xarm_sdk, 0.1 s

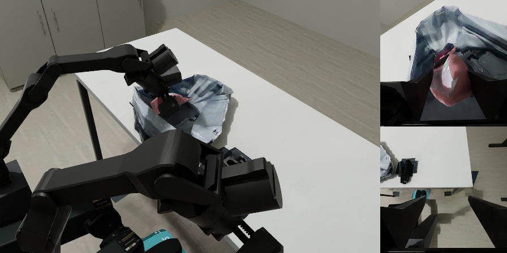R 322 -462 239, 53 2 -85, 1 -100 -2, 86. L 546 94 98, 60 16 -79, -16 -94 -31, 61. Camera 58 -688 742, 45 62 -64, 81 -59 0
right.set_servo_cartesian([322.3, -461.7, 239.2, -178.8, -31.9, -0.3])
right.set_gripper_position(850)
left.set_servo_cartesian([545.7, 93.7, 98.2, -158.2, -32.2, -21.8])
left.set_gripper_position(606)

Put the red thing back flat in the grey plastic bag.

right.set_servo_cartesian([322.4, -461.9, 239.4, -178.8, -32.0, -0.3])
left.set_servo_cartesian([551.6, 90.3, 90.0, -158.4, -32.8, -21.8])
left.set_gripper_position(742)
